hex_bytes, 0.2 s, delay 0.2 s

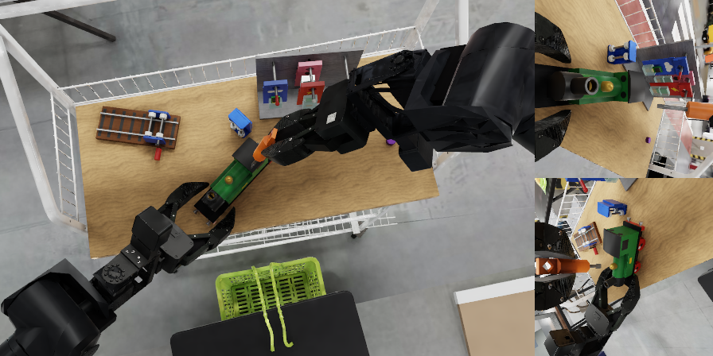R 3 734 224, -71 70 -8, -21 -32 -92, 19. L -85 895 178, 58 50 65, 75 0 -67, 65. Camera 979, 0 97 23, 100 0 0

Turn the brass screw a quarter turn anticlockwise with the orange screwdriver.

800800800800800800FFF7FF80780B8028057F8BAD
